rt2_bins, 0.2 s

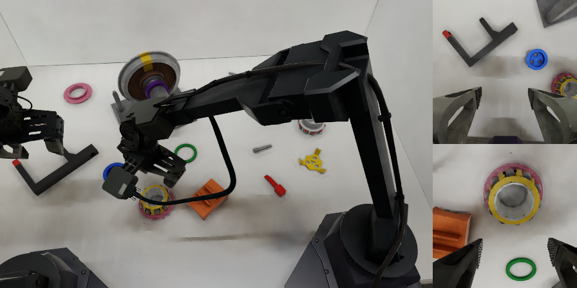R 235 82 91, 0 -1 -100, 64 77 0, 67. L 259 293 204, 16 1 -99, -2 -100 -1, 62. Camera -119 -3 715, 56 -8 -83, -15 -99 -1

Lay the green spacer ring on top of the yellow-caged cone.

0 141 124 126 128 129 157 0 128 128 128 128 128 128 19
